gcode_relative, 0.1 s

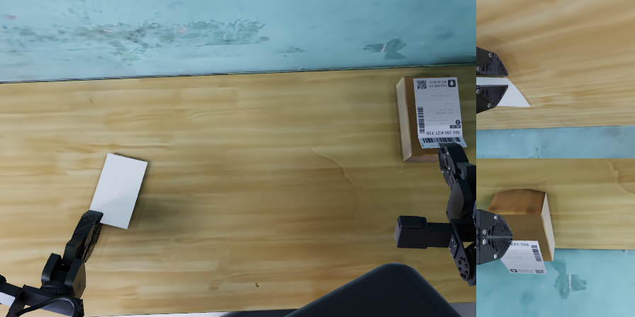R 256 -358 106, 75 -28 -60, 56 -20 80, 1. L 378 248 25, 67 -47 -57, 47 -33 82, 13. Camera 168 57 1073, 20 -8 -98, -37 -93 0

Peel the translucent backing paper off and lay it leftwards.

T1 G91 G1 X0.2 Y0.0 Z-7.2 A0.4 B1.4 C0.0 S0.0
T2 G91 G1 X-4.5 Y4.1 Z2.9 A0.1 B0.1 C0.1 S20.0
